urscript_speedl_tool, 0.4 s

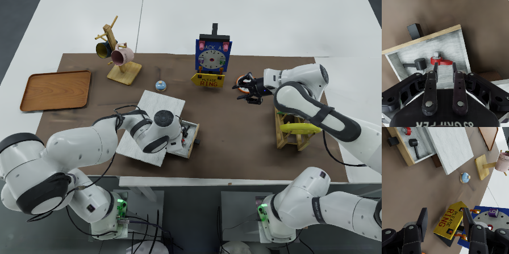R 195 846 585, -68 68 26, -46 -68 57, 48. L -66 1077 447, 10 99 13, -57 17 -81, 28. Camera 1145, 0 90 44, 100 0 0

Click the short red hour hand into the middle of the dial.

speedl(in_tool([0.010, 0.017, 0.018, -0.01, 0.21, -0.45]), a=5) # right
rq_move(116) # right
speedl(in_tool([0.002, -0.002, -0.001, 0.00, 0.01, 0.01]), a=5) # left
rq_move(174) # left
